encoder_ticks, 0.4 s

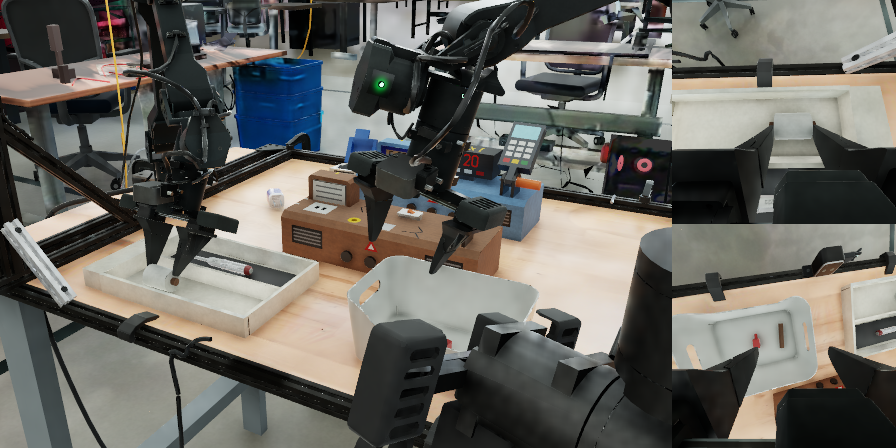R joints 37 107 87 -53 -1 -44, -239 -123 128, -15 21 -97, 18 97 18, 79. L joints -37 100 51 -21 23 49, -267 229 36, -50 0 -87, 1 100 0, 41. Camera -844 -372 426, 81 45 -38, 49 -87 -1
2466,3271,3033,1447,2039,1547,79,1629,3188,2625,1809,2309,2606,41

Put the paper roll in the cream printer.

2466,3271,3033,1447,2039,1547,80,1630,3169,2639,1775,2309,2607,0
